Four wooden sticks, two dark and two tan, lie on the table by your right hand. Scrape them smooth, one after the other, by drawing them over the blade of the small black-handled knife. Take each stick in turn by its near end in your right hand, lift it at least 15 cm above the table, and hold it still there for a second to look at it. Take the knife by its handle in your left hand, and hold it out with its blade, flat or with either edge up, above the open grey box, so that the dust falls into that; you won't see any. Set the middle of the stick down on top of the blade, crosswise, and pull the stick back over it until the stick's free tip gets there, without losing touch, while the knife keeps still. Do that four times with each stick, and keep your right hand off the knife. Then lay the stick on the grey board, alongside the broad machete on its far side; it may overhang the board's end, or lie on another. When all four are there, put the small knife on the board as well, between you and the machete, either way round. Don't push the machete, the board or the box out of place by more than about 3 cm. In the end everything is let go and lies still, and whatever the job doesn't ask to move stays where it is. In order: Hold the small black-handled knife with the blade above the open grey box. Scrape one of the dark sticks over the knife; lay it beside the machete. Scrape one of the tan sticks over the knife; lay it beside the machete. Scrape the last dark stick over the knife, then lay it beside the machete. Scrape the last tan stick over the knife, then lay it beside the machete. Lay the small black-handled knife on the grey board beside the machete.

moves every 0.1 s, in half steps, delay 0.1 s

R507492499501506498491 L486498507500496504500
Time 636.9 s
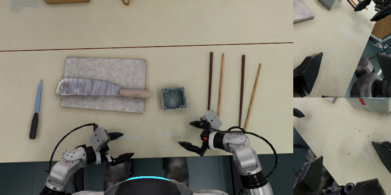C580 R531704257424562521552539575080e575669205 L485700247587542526546448428080e431672194

R516484499504512497491 L472494511500490509500
R533472500511528492475 L435486529498476519492
R542462505514540489479 L409476541499466526492
R547462514519552484479 L382472552499458535488
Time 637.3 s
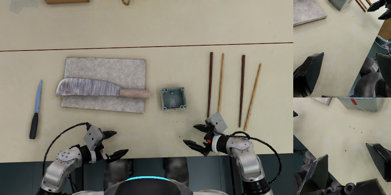C580 R538700257434565538569532565050e573670198 L473698252576553538563454437071e429669194

R548468521521558484488 L369470555500454538492
R544482523521560484490 L360476552498454537490
R542492524520560481495 L354482545499454535493
R536500522516554481494 L349490537500456533491
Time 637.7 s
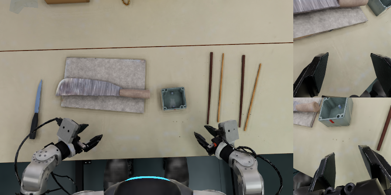C580 R544697261456563564589519542038e567673191 L453695260554567552583468455060e426664194

R532504517513550482495e461522479 L344496529500458533494
R528506516511544485495e471512482 L339502525499458535492
R517504515511538490500 L338504524501460534495
R513502515511536490495 L344504521502462532493
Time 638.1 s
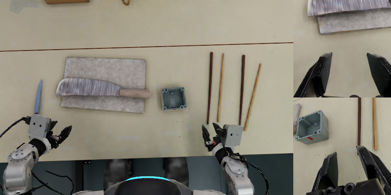C580 R551698264485561578599507514031e561677188 L427697263527575560596484477050e424660196

R510500516513536491500 L350504517501466531495
R503498512512528493500 L388502513500474524500
R504498511510524494500 L418500509500482518500
R499496506507512495500 L455496505502490510500
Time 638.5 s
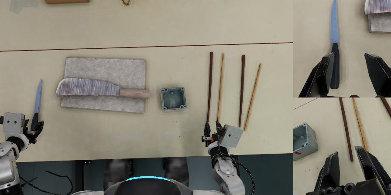C580 R554699266504557582600501494028e558678187 L407699265506578562600497493045e423658198

R494494504505504498500 L476492504503496508500
R493494501 L488490503
R491494500 L489490504
R492496498 L491490505
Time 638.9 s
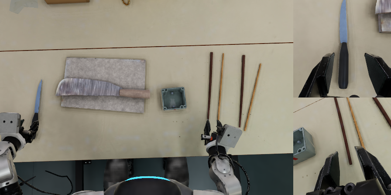C580 R554699267507555583600501492028e557678187 L405699266504578562600499495045e423658199

R492496498 L491490505
R494494499 L492490503
R493492501 L494492504
R493492501 L496494503
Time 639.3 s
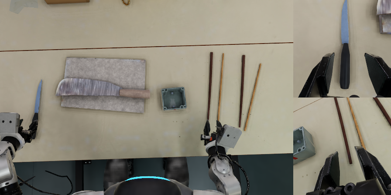C580 R554699267507555583600501492028e557678187 L405698266503578563600500495045e423658199

R493492501
R495492502
R495492502
R495492502
R497506510 L498518504
R498522519 L498538508
R504548529500502500494 L498558508499502497491
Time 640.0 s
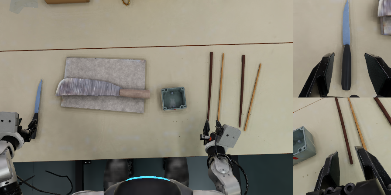C580 R552698269505552585600500494028e557679188 L404700267503577564600501495045e423659200

R517580528493506501494 L498570504497502496491
R521588517488508501494 L498566499496500498492
R520582505489506499500 L502558496
R516568499489506499500 L504536495
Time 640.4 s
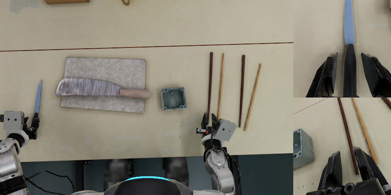C580 R553707273506551586600501493020e556681190 L404710268504577563600499495033e424663202

R515558496489504499500 L504518497
R514546493489504499480 L505508498500502500468
R515540492489504499480 L504506500500502500468
R515534492489504499494 L504506500500502500482
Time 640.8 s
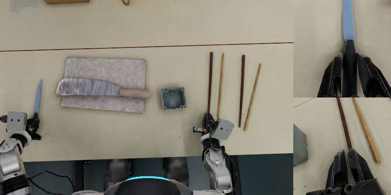C580 R553709274506551586600501493000e555682190 L404711268504577563600500494020e424664202

R513534491489504499500 L504506500498502499482
R513534491489504499500 L503504499498500499482
R513534491489504499500 L504506497
R511508492491504500500 L506486501
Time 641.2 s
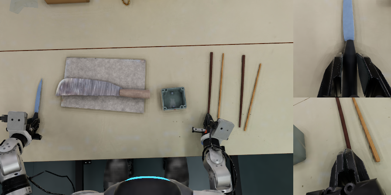C580 R553710274506552585600501492000e556682191 L404711268503577563600501494020e424663202

R506486492491502500500 L509468504499502497490
R503446490494496499500 L530438512504518495490
R498408495500490500500 L548414525512536494490
R492398494504472502500e560466513 L572426526518558491490
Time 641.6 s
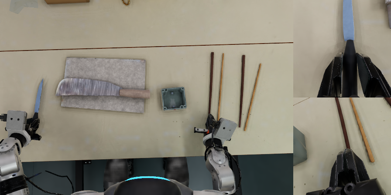C580 R554700273503553585600500496000e561678192 L409703269514577562598498481020e423660202

R486406491503458504500e574444507 L585450521519570489490
R485428490505450504500 L589466514520576490490
R484442492506450510500 L587474508520578492490
R491448496509450509500 L594476507520580492490
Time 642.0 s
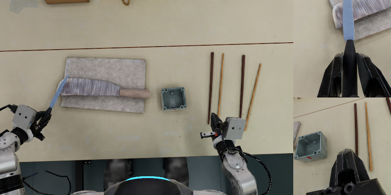C580 R550688271475551582596502528000e570670193 L426697272548567557579495439020e422659205

R496446498511450505500 L600478504518580491490
R499446497512448503500 L617484501514564493490
R501444498512448503500 L630488498512548494490
R501442498512446503500 L643490498509526495490
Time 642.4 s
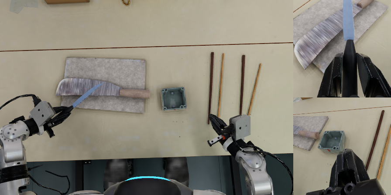C580 R547680269449546572582504556000e575664193 L444695272568561541553498415020e422661209

R502440496512444503500 L640488503506508496490
R505450498512456503500 L640490500502494496490
R506462501508470502500 L636492499501488498490
R509478504505486503500 L629496495499488497490
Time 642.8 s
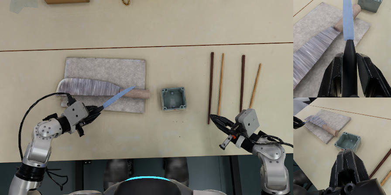C580 R545672268427542554560502580000e578660198 L470693274568558545554501416020e425666213

R511488505 L619500493496488498490
R513492506 L607506489494488499490
R510492507 L600510486492490503490
R512492508 L591512486494492504490
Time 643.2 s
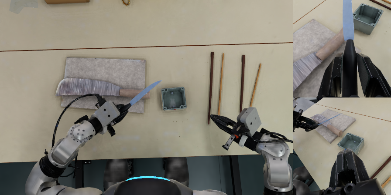C580 R545672268426541553559502581000e579659199 L488692275565556550561500421020e432674222

R512492508 L586512488496494505490
R508492506 L583512489497494505490e583538553
R505494504 L585508490497494505490e588528549
R502496501 L573508491496496505490
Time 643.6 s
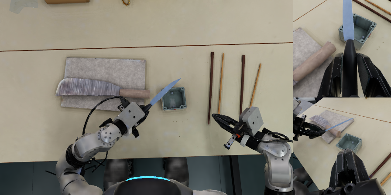C580 R546671268427541554560501580000e579659199 L503692275561558555566501425020e446683231

R502498501 L561506489496498503490
L532504493
L519500493e508496511
L511496496e496494509
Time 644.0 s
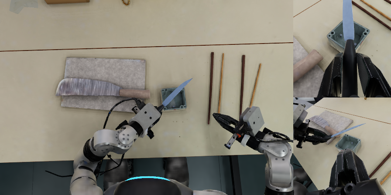C580 R547671269427541555560501580000e579659199 L509694274558560555568501426020e454685234

L512494494
L512492494
L512492494
L506494496
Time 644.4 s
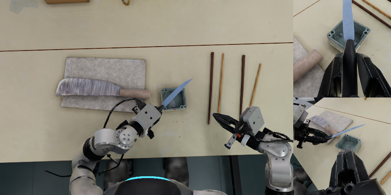C580 R547671269427541555560501580000e579659199 L510693274559559555567501426020e454685235

L505496498
L504496497
hold
hold
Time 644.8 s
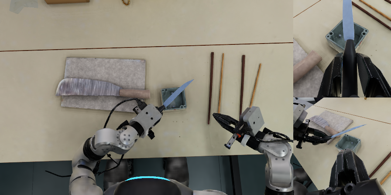C580 R547671269427541555560501580000e579659199 L510693274560559554566501425020e454685235

hold
hold
R502512501498510499514
R505522503496518498507
R510548507495538497508
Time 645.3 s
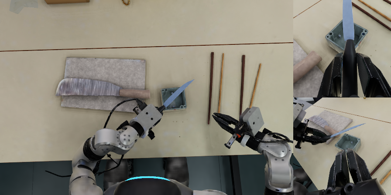C580 R547672269429541558564502577008e578660197 L511693274560559554566501425020e454685235

R513566511493554497500
R514582509491562496513
R514584509489564495510
R514586509489566495508
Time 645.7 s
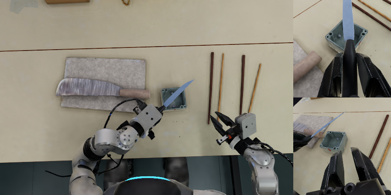C580 R551685271456545577588504548020e572667192 L511693274560559554566501425020e454685235

R513586506487566494500
R511582505487566494500
R507582503487566494500
R502578501491548496500
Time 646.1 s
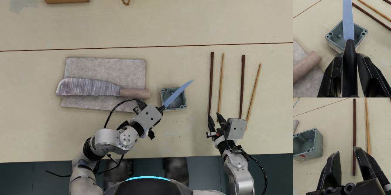C580 R555702272496553585600503502023e562677190 L510693274560559554566501425020e454685235

R498572499493532497500
R496558500497514496500
R490544502
R488528503
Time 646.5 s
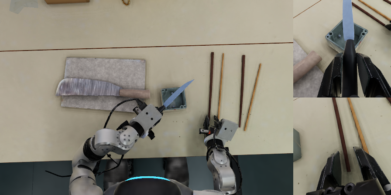C580 R556712272508555583600500491023e556681190 L510693274560559554566501425020e454685235

R486520502
R486516498
R485514495496498503500
R484514492494498504500
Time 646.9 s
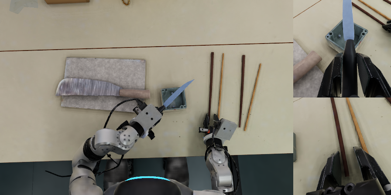C580 R556712273508552585600500491023e556681190 L510693274560559554566501425020e454685235

R484514492494496504500e504498500
R484514492492496503500e504498500
R484514492494498504500
R486512491494498504500
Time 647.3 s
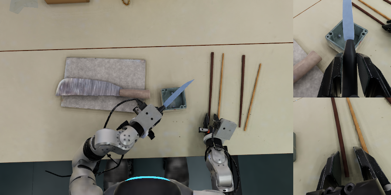C580 R556712274509551585600499490024e556681190 L510693274560559554566501425020e454685235

R490510493495496502500
R490510493495496502500
R490510493495496502500
R490510493495498502500
R492510494495498502500
R492510494
R492510494495498502500
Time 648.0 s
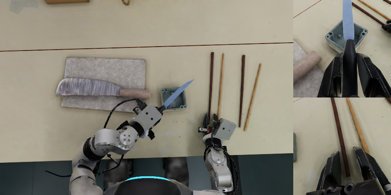C580 R556712274509552585600499490024e556681190 L510693274560559554566501425020e454685235

R492510494
R492510494
R492510494
R492510494
R492510494
R492510494
R492510494496496503476
R492510494496496503476
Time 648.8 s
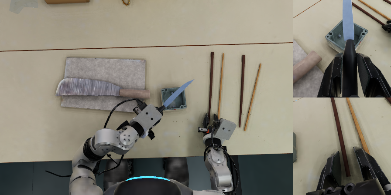C580 R555712274508552585600500491011e556681190 L510693274560559554566501425020e454685235

R497510492495500502490
R497510492496500500495
R497510492496498500495
R496508494496498500495
R496490494
R499472493
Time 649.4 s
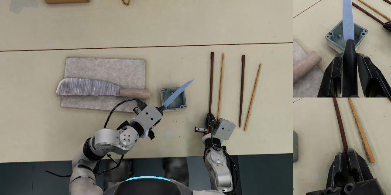C580 R555712273507552585600499492006e557681190 L510693274560559554566501425020e454685235

R497426496503488504495
R501382503514478502495
R497356510527462504495
R492358512535450506495
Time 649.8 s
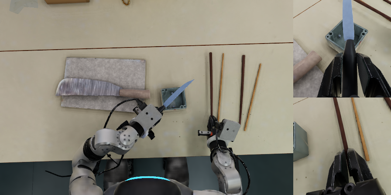C580 R555700271495554584600501505006e562676190 L510693274560559554566501425020e454685235

R489378508532442507495
R485388508531440506495e548440501
R483406503522436504495e547444514
R477418498518434504495
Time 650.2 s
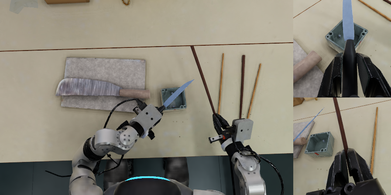C580 R551685270461545580591504542006e571667190 L510693274560559554566501425020e454685235

R476428495516432503495
R475432492514430502495
R482444496515444501495
R489456499513460500495
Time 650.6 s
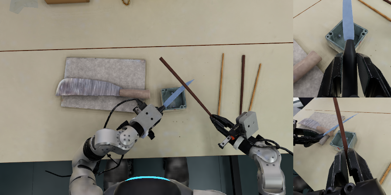C580 R546676268430541558566507575006e577660195 L510693274560559554566501425020e454685235

R495470502513480500495
R499476506512492499495
R501480507512498497495
R502480510512498497495
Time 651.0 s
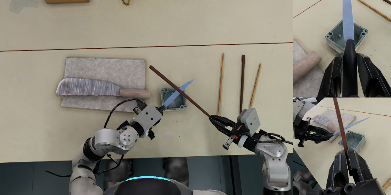C580 R545674267425540553560508580006e578659198 L510693274560559554566501425020e454685235

R502482510512498497495
R500482509512498497495
R501484507510498498495
R502488505505500498495
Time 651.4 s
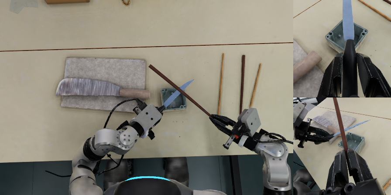C580 R546673268425538554559504580006e579659198 L510693274560559554566501425020e454685235

R501494503
hold
hold
hold
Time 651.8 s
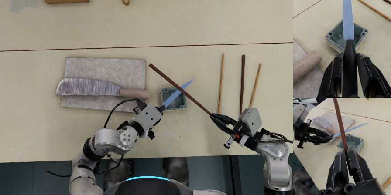C580 R546672268425538554559503580006e579658199 L510693274560559554566501425020e454685235

R500488500500500500508
R498478499
R498482499
R498490499
hold
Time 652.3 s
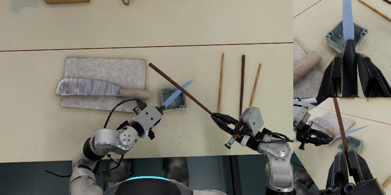C580 R546670268425539554559502581006e579658199 L510693274560559554566501425020e454685235

hold
hold
hold
hold
hold
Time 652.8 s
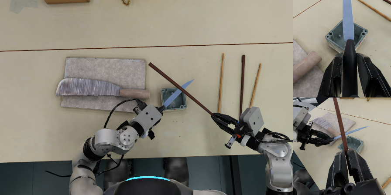C580 R546669268425538554559502581006e579658199 L510693274560559554566501425020e454685235

hold
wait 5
R485542513500500496500
R472582526500500491500
R465590527500498491500
